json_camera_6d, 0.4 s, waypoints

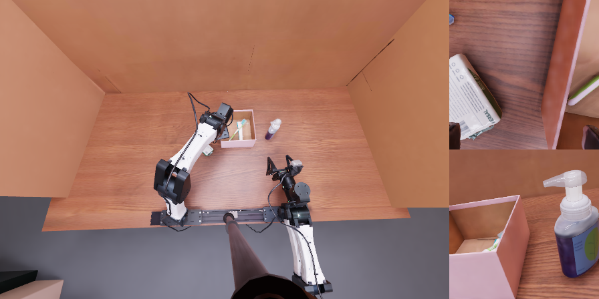R 247 44 755, -21 -87 45, 96 -10 26, 91. L -44 -71 828, -6 7 100, 97 -21 7, 67. Camera 894, 0 -33 -94
{"right": {"position": [0.247, 0.044, 0.755], "rotation": [0.182, -0.487, -0.854, 0.961, -0.097, 0.260], "gripper": 0.091}, "left": {"position": [-0.044, -0.071, 0.828], "rotation": [-0.214, -0.975, 0.052, 0.975, -0.210, 0.074], "gripper": 0.067}}

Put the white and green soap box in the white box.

{"right": {"position": [0.247, 0.043, 0.755], "rotation": [0.182, -0.486, -0.855, 0.961, -0.098, 0.260], "gripper": 0.091}, "left": {"position": [-0.107, -0.026, 0.882], "rotation": [-0.699, -0.715, -0.019, 0.695, -0.686, 0.215], "gripper": 0.081}}
